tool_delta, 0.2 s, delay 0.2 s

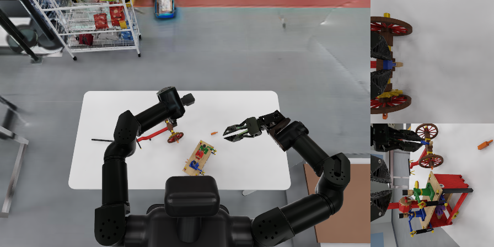R 180 1114 382, -85 50 -15, 17 0 -99, 12. L -84 1252 508, 0 100 2, 47 2 -88, 15. Camera 1346, -1 93 37, 100 1 0

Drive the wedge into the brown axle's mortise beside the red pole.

R500500500500500500500 L499501511500500500485
